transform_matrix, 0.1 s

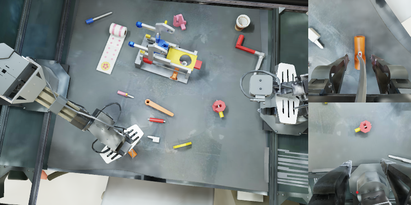R -34 -276 244, 0 24 -97, 100 0 0, 49. L -202 115 32, -3 0 -100, -71 71 2, 44. Camera -196 22 919, 19 1 -98, 9 -100 1
right matrix: 0.001 1.000 -0.003 -0.034 0.971 -0.001 0.240 -0.276 0.240 -0.004 -0.971 0.244; gripper: 0.049
left matrix: -0.707 -0.706 -0.031 -0.202 -0.706 0.708 0.000 0.115 0.022 0.022 -1.000 0.032; gripper: 0.044

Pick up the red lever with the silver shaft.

right matrix: 0.004 1.000 0.002 -0.033 0.973 -0.004 0.230 -0.274 0.230 0.001 -0.973 0.242
left matrix: -0.707 -0.706 -0.035 -0.203 -0.707 0.707 -0.006 0.114 0.029 0.021 -0.999 0.034
